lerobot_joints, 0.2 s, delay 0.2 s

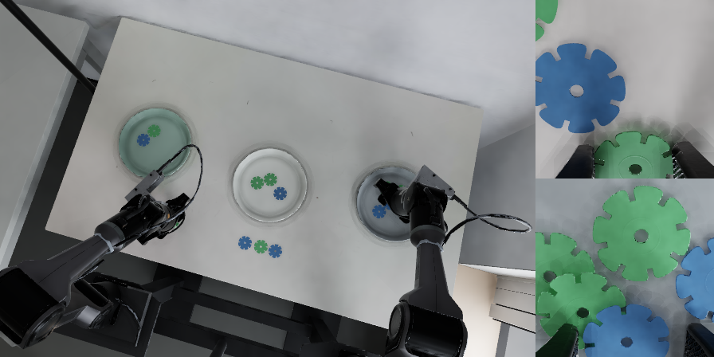R joints 0 120 -78 2 51 23, 397 -283 18, 5 6 -100, -40 -91 -7, 43. L joints -23 89 -35 0 36 -85, 206 212 12, 0 0 -100, 89 -46 0, 32. Camera 224 -37 986, 15 6 -99, 29 -96 -1
{"right_j1.pos": -0.4, "right_j2.pos": 119.8, "right_j3.pos": -77.7, "right_j4.pos": 2.4, "right_j5.pos": 50.5, "right_j6.pos": 22.7, "right_grip.pos": 45, "left_j1.pos": -23.1, "left_j2.pos": 88.7, "left_j3.pos": -34.8, "left_j4.pos": 0.5, "left_j5.pos": 35.6, "left_j6.pos": -84.9, "left_grip.pos": 34}

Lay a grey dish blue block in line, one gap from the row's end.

{"right_j1.pos": -0.6, "right_j2.pos": 119.8, "right_j3.pos": -77.6, "right_j4.pos": 2.4, "right_j5.pos": 50.4, "right_j6.pos": 22.6, "right_grip.pos": 26, "left_j1.pos": -23.1, "left_j2.pos": 88.0, "left_j3.pos": -35.1, "left_j4.pos": 0.5, "left_j5.pos": 36.6, "left_j6.pos": -84.9, "left_grip.pos": 46}
